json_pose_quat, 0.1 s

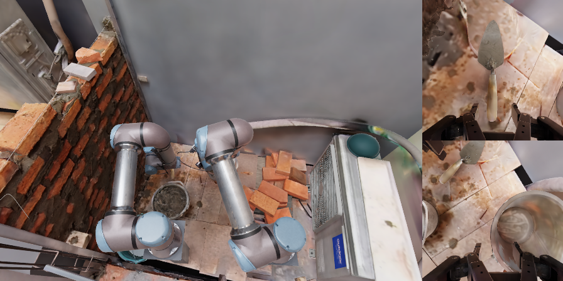R 532 101 287, 5 -5 -100, 73 -68 7, 55. L 569 389 153, 5 -21 -98, 28 -94 21, 58. Camera -174 17 1647, 55 3 -83, 4 -100 -1
{"right": {"position": [0.532, 0.101, 0.287], "rotation": [0.033, 0.916, 0.400, 0.012], "gripper": 0.055}, "left": {"position": [0.569, 0.389, 0.153], "rotation": [0.106, 0.984, 0.144, 0.012], "gripper": 0.058}}

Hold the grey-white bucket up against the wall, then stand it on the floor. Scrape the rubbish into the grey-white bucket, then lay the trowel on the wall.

{"right": {"position": [0.532, 0.103, 0.266], "rotation": [0.030, 0.918, 0.395, 0.010]}, "left": {"position": [0.571, 0.386, 0.130], "rotation": [0.102, 0.985, 0.137, 0.012]}}
